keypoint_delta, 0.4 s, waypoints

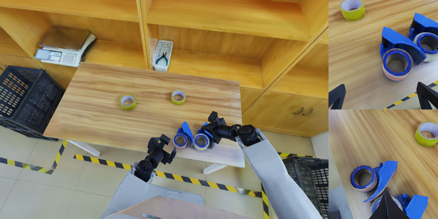R 197 746 281, -62 67 41, 59 6 80, 0. L 13 795 216, 44 59 67, 84 1 -55, 89. Base. Head 11 63. Camera 951, 0 89 46, 100 0 0

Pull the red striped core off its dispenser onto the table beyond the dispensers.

R451553572494514404478518411 L537559512500512472521514485 B500500500 E500500
